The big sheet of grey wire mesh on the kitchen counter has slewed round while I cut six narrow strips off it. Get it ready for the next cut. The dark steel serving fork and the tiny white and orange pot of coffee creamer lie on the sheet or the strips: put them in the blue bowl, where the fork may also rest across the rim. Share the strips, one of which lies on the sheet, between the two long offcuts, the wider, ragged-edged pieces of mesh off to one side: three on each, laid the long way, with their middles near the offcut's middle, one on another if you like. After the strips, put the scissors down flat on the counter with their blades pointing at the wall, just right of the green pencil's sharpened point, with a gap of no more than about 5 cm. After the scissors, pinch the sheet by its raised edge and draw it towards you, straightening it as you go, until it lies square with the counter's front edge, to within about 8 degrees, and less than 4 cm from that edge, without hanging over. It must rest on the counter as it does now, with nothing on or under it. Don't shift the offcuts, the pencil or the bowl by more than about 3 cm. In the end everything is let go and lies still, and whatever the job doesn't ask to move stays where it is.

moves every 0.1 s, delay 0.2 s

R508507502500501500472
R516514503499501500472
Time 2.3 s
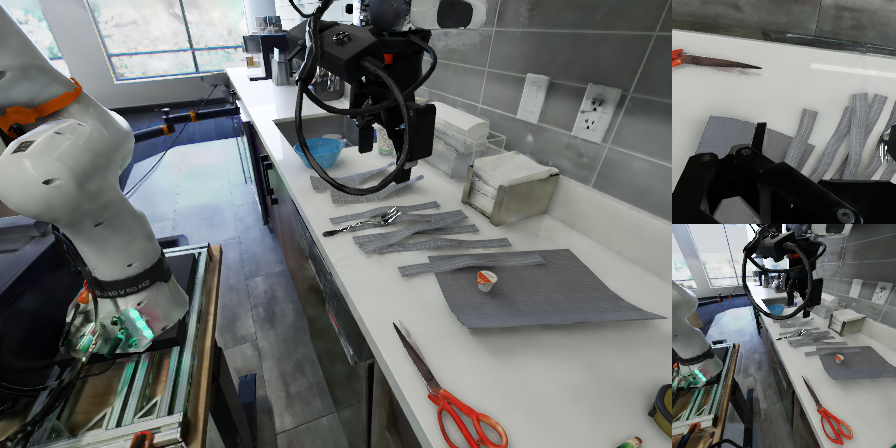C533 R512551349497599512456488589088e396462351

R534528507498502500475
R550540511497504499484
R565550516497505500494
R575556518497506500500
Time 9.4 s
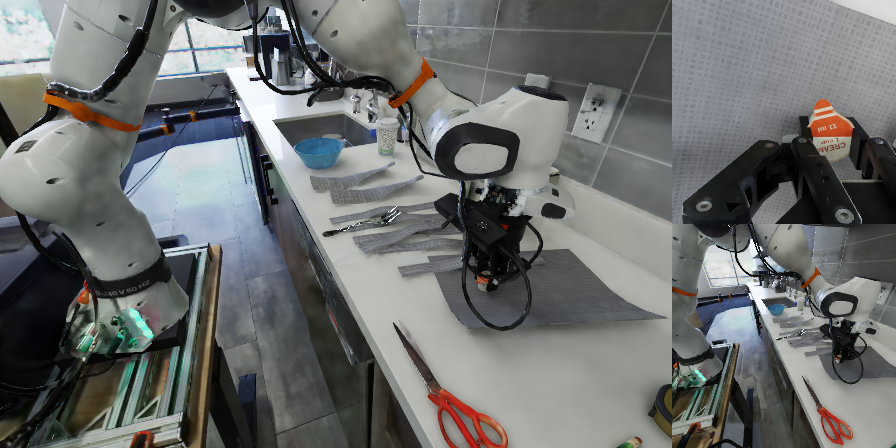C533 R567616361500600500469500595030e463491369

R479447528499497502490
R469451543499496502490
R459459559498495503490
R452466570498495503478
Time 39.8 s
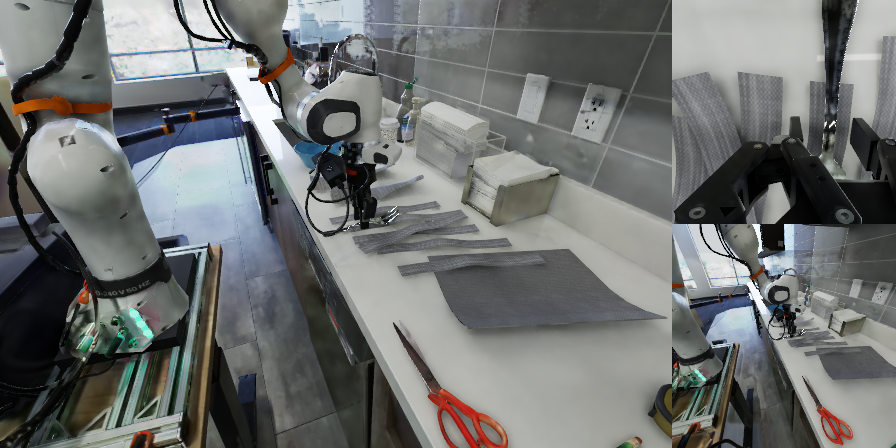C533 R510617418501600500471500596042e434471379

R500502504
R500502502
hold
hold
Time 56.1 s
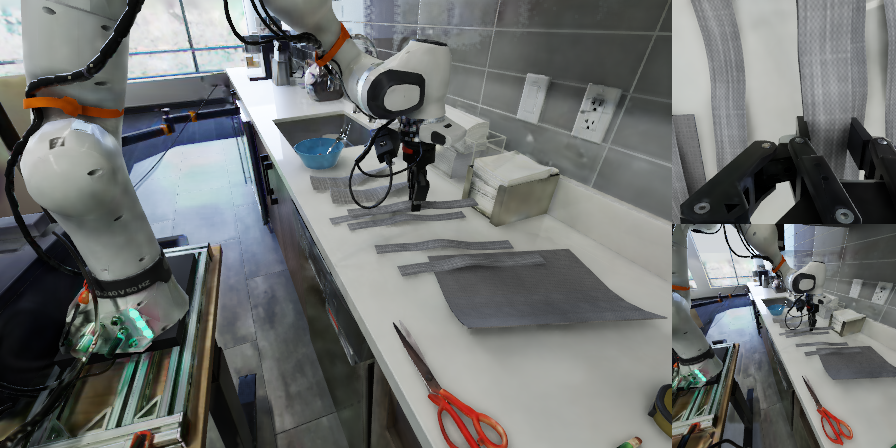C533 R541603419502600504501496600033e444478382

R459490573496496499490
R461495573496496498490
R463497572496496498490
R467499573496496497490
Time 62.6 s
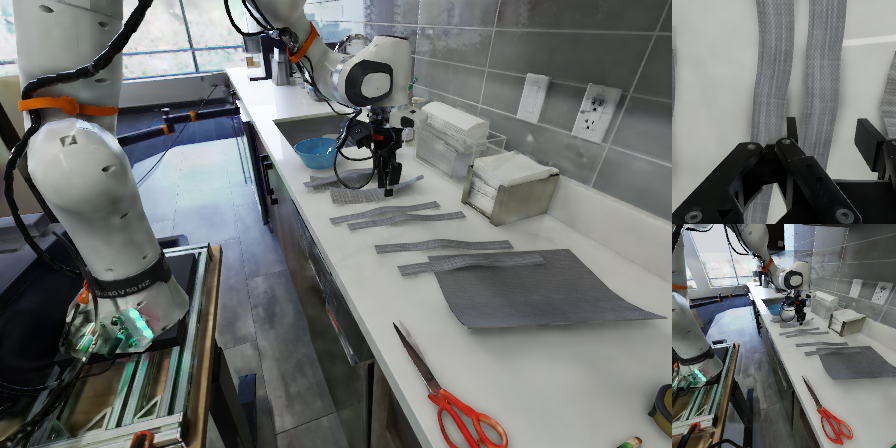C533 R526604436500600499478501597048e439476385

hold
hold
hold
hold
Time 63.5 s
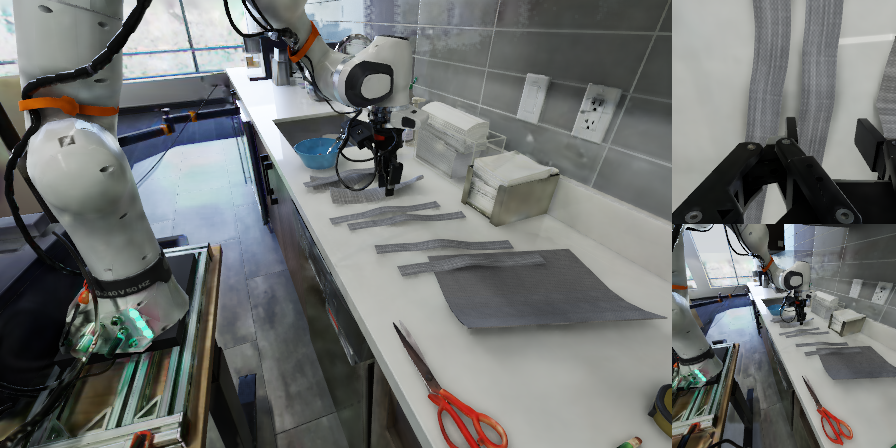C533 R527604436501600500477500597048e440476385

R503532501
R503528501
R503522501
R503517501
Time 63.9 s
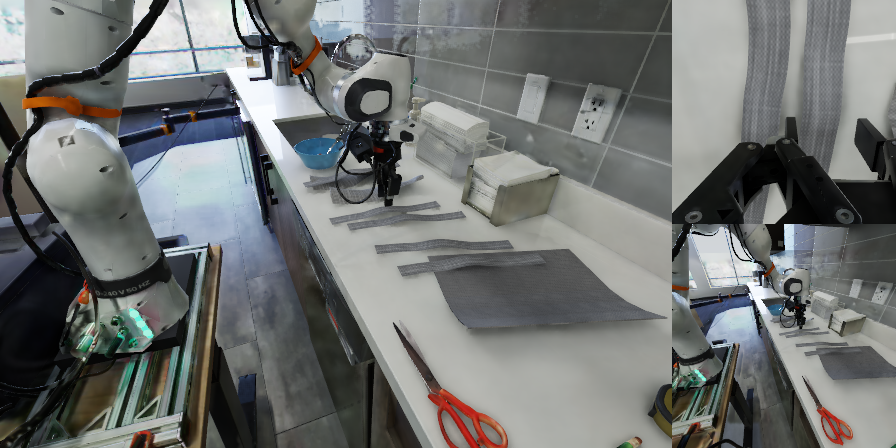C533 R527612436500600500477500597048e442479387

R503514502
R503512502
R503510502
R503509502
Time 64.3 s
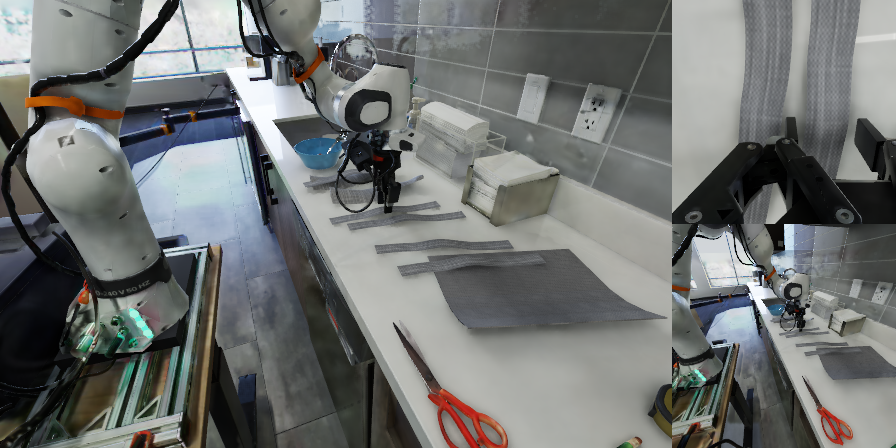C533 R527616436500600500478500597048e444481389

R503507501
R504506501
R504505501
R503504502
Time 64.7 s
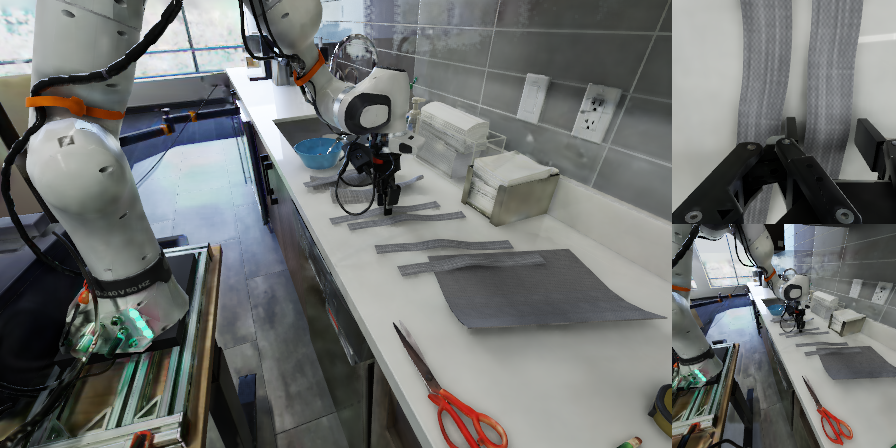C533 R527618436500600500478500597048e445482389

R503504502
R503504502
R503504502
R503503502
R503502502
R503500501
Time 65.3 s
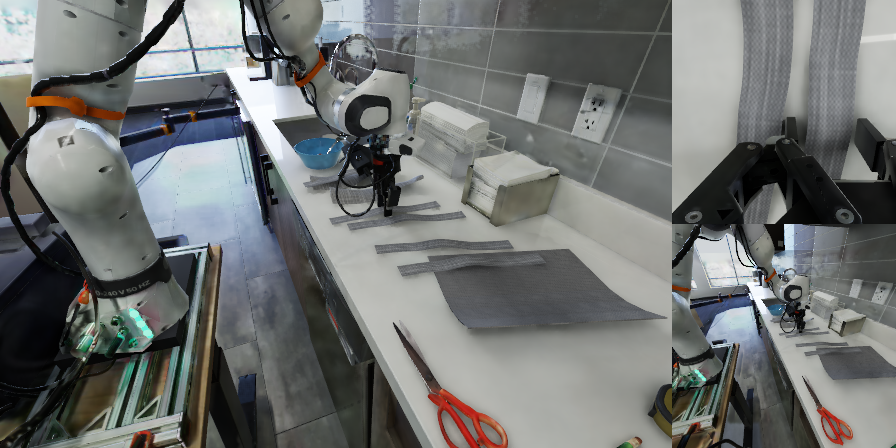C533 R527619436500600500477500597048e445482389

hold
hold
hold
hold
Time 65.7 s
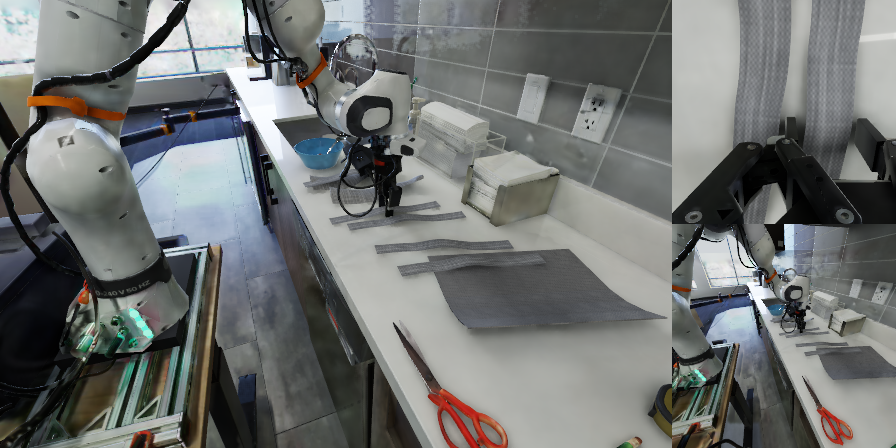C533 R528619437501600500477500597048e446483390

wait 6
R498500499499500501460
R498499499499500501460
R498499500499500501460
R499499500500500500465
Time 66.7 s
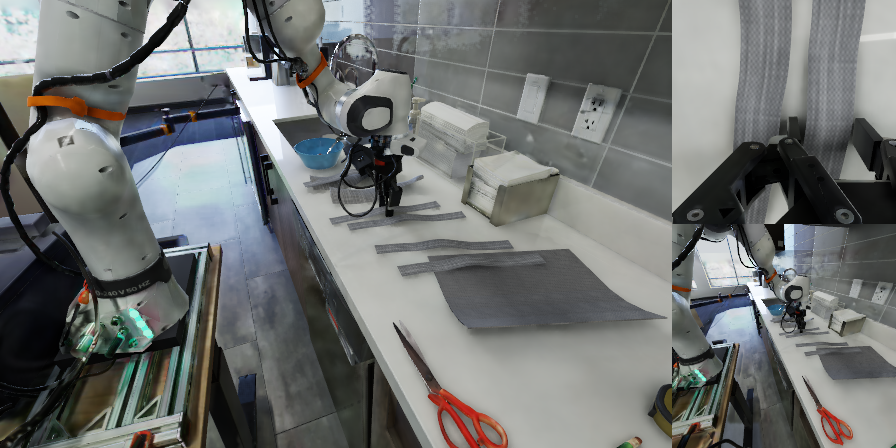C533 R528619437500600500477500597040e446483390

R500499500500500500467
R500499500500500500467
R500499500500500500467
hold
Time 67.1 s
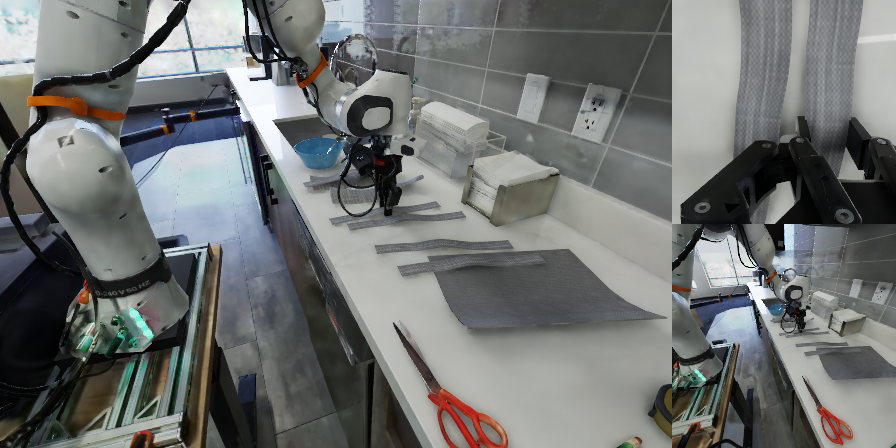C533 R528619437500600500477500597033e446482390

R500487500
R500475500
R497462506
R494452512
R486456528500500498490
R479464542
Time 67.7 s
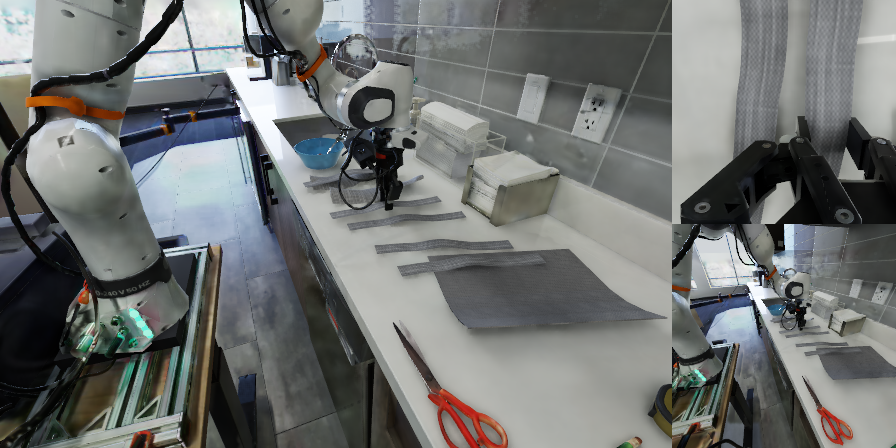C533 R528614438499600501477499597033e444481389

R471475560499500496490
R466481573499500496490
R466485577499500495490
R469485576498501495490
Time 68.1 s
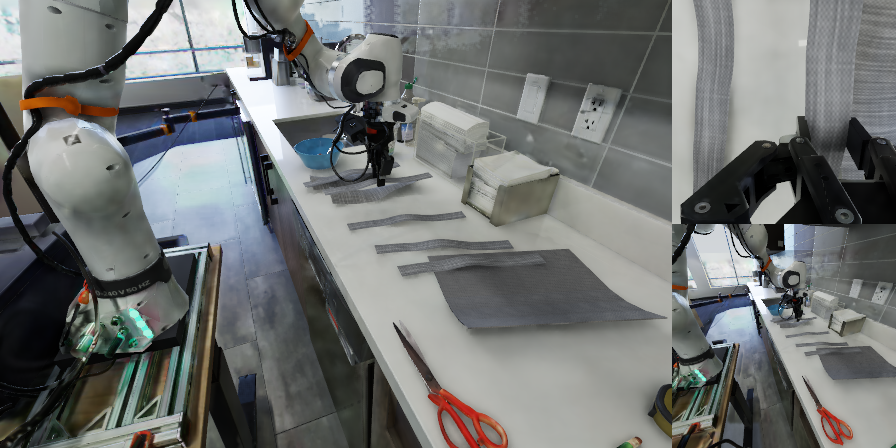C533 R522602451501600503475498597033e438477389

R477491565498501495490
R484497556498501495490
R492510542498502496490
R497520531498502496490
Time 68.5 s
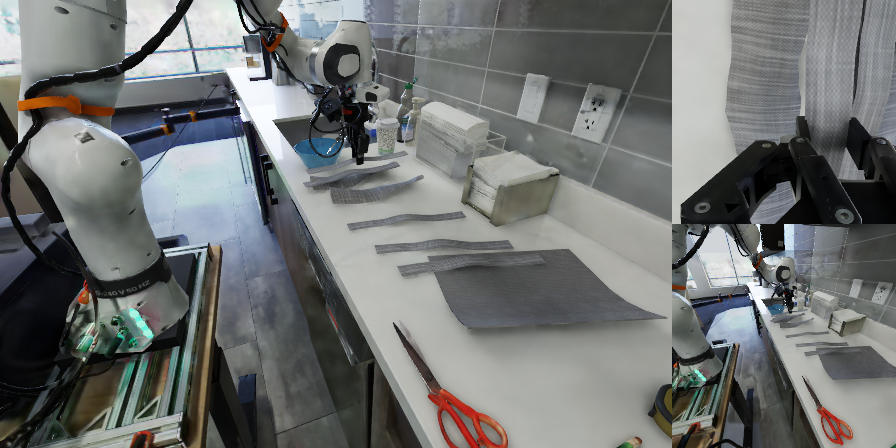C533 R510597474504600504472497596033e434478395

R501526520498502497490
R504527514498503497490
R506524510499503497490
R507520509500502496490
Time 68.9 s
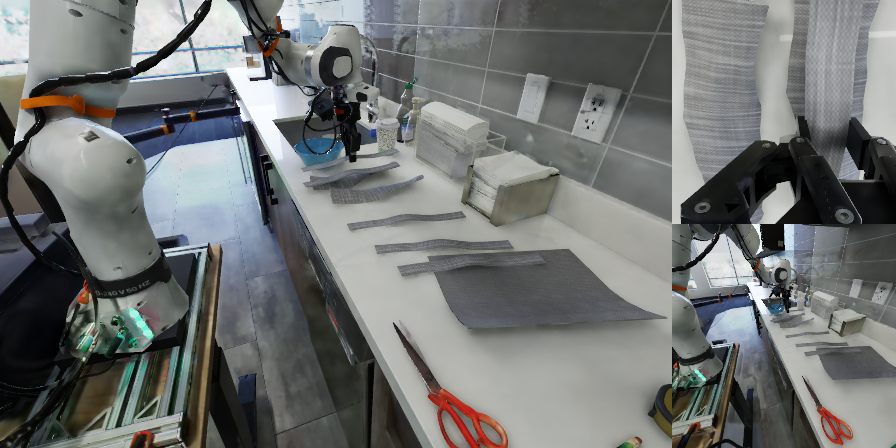C533 R506600483504600503472499596033e435481400

R507517508500502496490
R506514507500502496490
R506512507500502496490
R506510507500502496490
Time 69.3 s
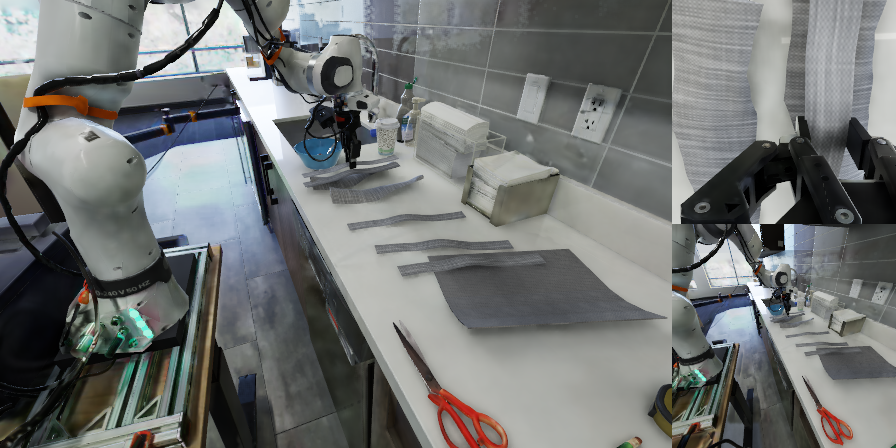C533 R506605484504600502472499596033e436483402

R506508507501502496490
R506506507501502496490
R505506506501502496490
R505505506500502496490
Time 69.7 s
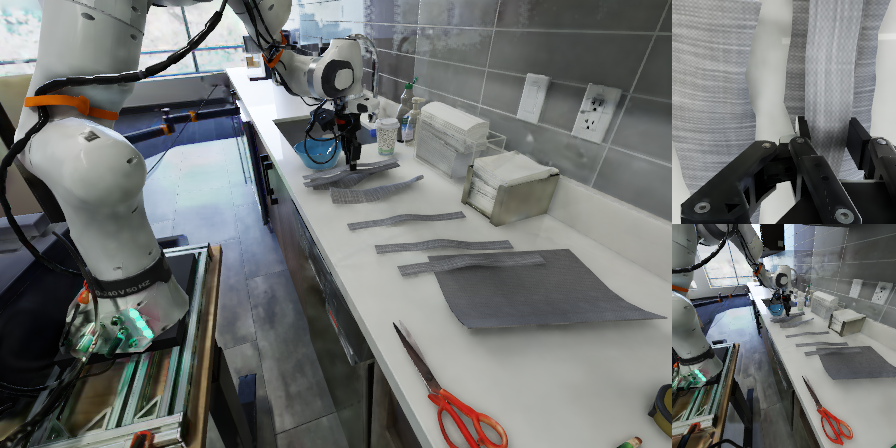C533 R506607484504600502472500596033e437484403

R505505506500502496490
R503505505500502497490
R502504504
R501502502
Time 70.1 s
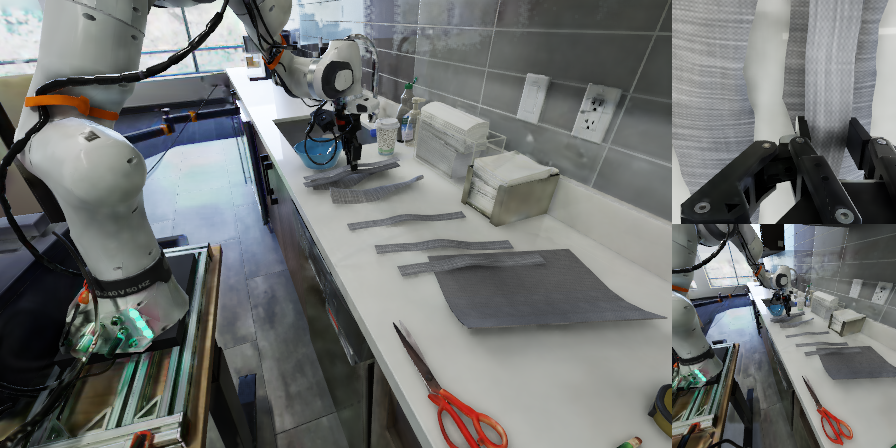C533 R507607485506600502473500596033e437485403

hold
hold
hold
hold
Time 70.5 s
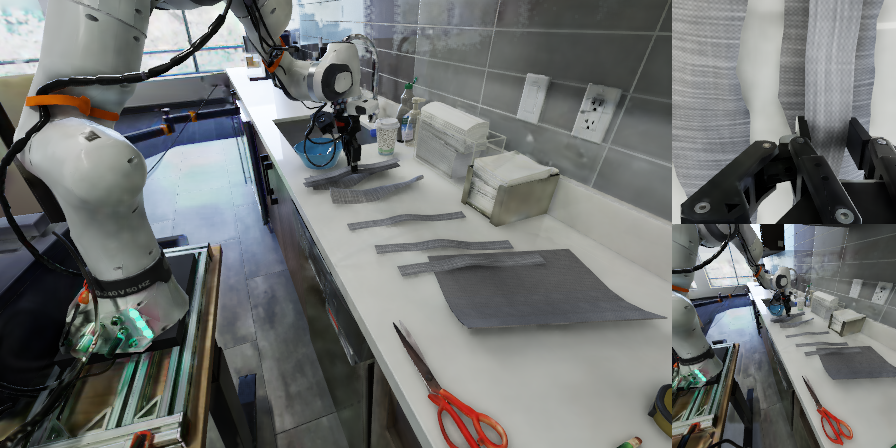C533 R507609486507600502474500597033e437486404

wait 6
R500499498500500500515
R500499498500500500515
R500499498500500500515
R500499499500500500509
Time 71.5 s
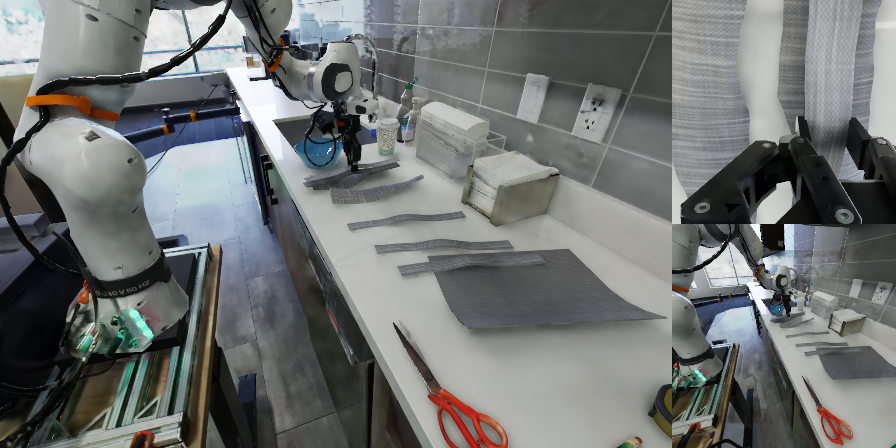C533 R508608486507600502474500597035e437486404

R500489497
R500478495
R504470486
R506466477499501501500
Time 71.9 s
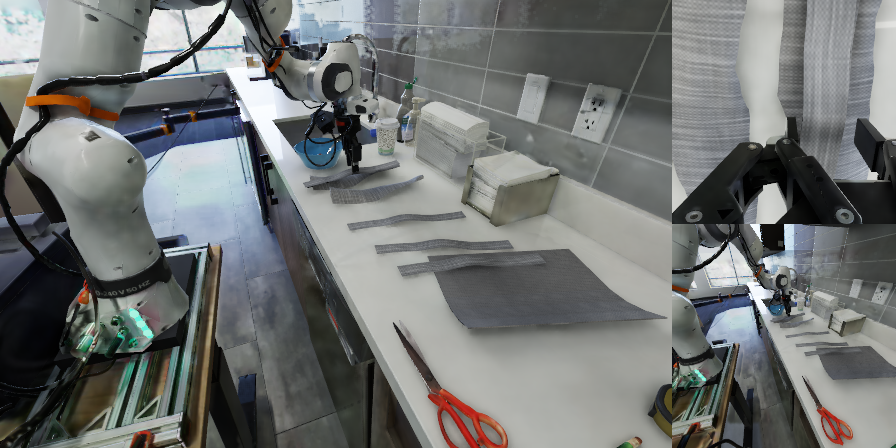C533 R508608486508600502474500597048e437485404

R514473460499502502500
R519482446499502503500
R526492431499502504500
R529497423499502505500
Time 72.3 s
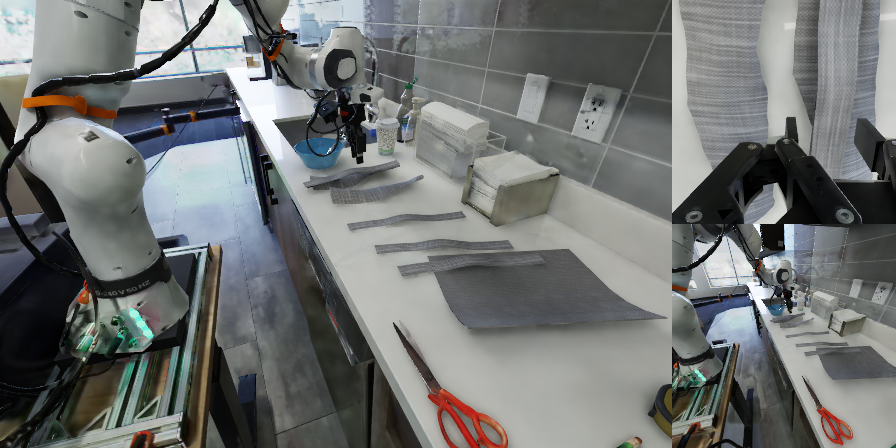C533 R511600483509600502477500597048e436482401

R530499420500502506500
R528500422501503506500
R527502424501503506500
R526505427502503506500
